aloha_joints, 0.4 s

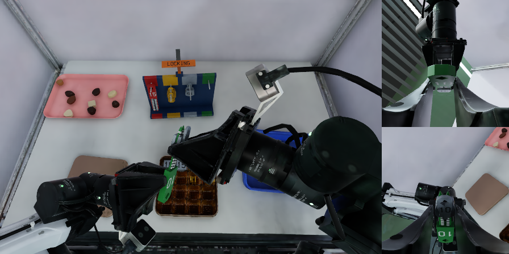R joints 52 57 70 -16 -7 44, 172 -9 432, 50 86 -6, 60 -40 -69, 23. L joints -45 67 23 79 53 104, 129 20 377, -22 -91 35, 61 -41 -68, 26. Camera 27 -23 737, 49 1 -87, 1 -100 0
[-0.787, 1.171, 0.398, 1.376, 0.932, 1.810, 0.28, 0.915, 0.999, 1.222, -0.288, -0.120, 0.759, 0.25]

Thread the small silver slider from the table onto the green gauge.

[-0.782, 1.175, 0.400, 1.388, 0.932, 1.804, 0.00, 0.960, 0.974, 1.168, -0.236, -0.058, 0.758, 0.20]
